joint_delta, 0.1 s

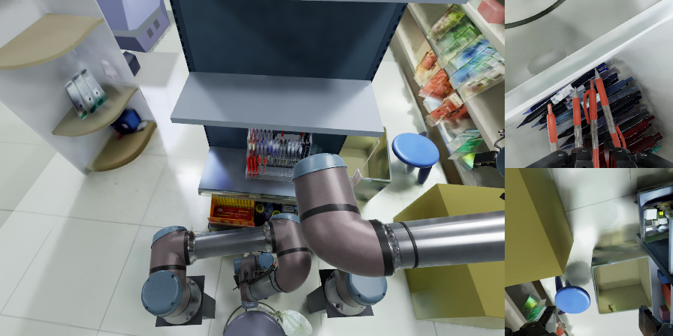R joints 0 -115 102 -89 -65 -63, 243 -661 432, 43 -21 -88, 42 91 -1, 87. L joints 6 3 113 -204 -83 -47, 199 -14 -473, 12 4 -99, 59 80 11, 16. Camera -102 23 998, 57 -1 -82, -4 -100 -2

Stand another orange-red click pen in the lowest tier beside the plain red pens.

R500500500500500500501 L500514485501500500499
